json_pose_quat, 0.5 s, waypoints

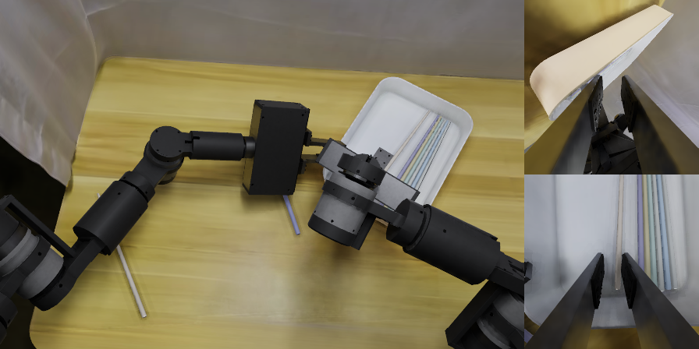R 469 -156 35, 36 -22 -90, -53 -85 0, 18. L 512 -90 63, 18 -93 -32, 70 -10 71, 18. Camera 91 14 857, 42 3 -91, 7 -100 0
{"right": {"position": [0.469, -0.156, 0.035], "rotation": [0.058, 0.939, -0.268, 0.210], "gripper": 0.018}, "left": {"position": [0.512, -0.090, 0.063], "rotation": [0.564, 0.727, 0.361, -0.153], "gripper": 0.018}}

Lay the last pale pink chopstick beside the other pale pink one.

{"right": {"position": [0.465, -0.165, 0.043], "rotation": [0.057, 0.938, -0.269, 0.211]}, "left": {"position": [0.512, -0.089, 0.060], "rotation": [0.562, 0.730, 0.360, -0.150]}}
